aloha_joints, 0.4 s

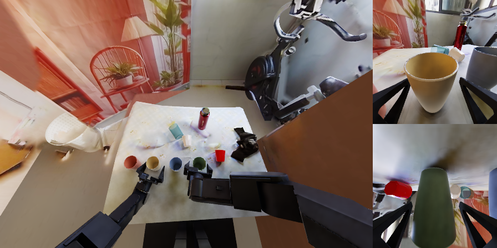R joints -15 9 93 -73 61 64 66, 352 -45 71, 80 -14 -58, 17 99 0, 98. L joints -12 -17 -30 48 16 -1 55, 352 201 56, 94 -33 -8, -33 -94 0, 100. Torso joints 64. Base. Camera 217 24 760, 50 0 -87, 0 -100 0
[-0.206, -0.300, -0.524, 0.836, 0.286, -0.009, 0.967, 1.00, -0.269, 0.155, 1.621, -1.274, 1.064, 1.118, 1.151, 0.98, 0.064, 0.000, 0.000, 0.000]

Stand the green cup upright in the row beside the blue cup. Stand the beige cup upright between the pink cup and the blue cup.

[-0.409, -0.410, -0.492, 1.156, 0.296, 0.055, 0.841, 1.00, -0.241, 0.161, 1.604, -1.357, 1.053, 1.207, 1.216, 1.00, 0.064, 0.000, 0.000, 0.000]
